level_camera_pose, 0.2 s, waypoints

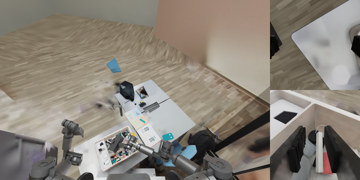R -273 1346 458, -74 56 37, 46 2 89, 23. L -563 1219 462, 0 100 1, 100 0 4, 96. Camera 1431, 0 75 66, 100 -1 0
R432837365426556537546502589023 L359805366500600501600500504096

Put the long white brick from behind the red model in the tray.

R436814365426556537546502589023
